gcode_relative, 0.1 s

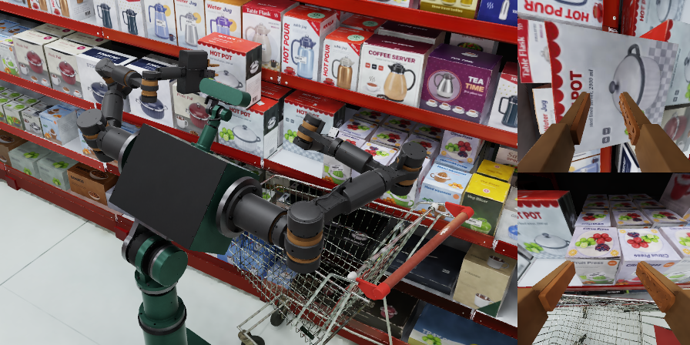R 696 -139 228, 87 9 -48, 10 -100 0, 56. L 611 328 395, 96 -10 -25, -26 -5 -96, 26. Base. Head 0 30. Camera -731 -982 1237, 64 53 -56, 64 -77 0

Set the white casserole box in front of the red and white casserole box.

T1 G91 G1 X0.0 Y0.0 Z0.0 A0.0 B0.0 C0.0 S56.1
T2 G91 G1 X-0.3 Y2.6 Z0.1 A-0.1 B-0.1 C0.3 S24.5
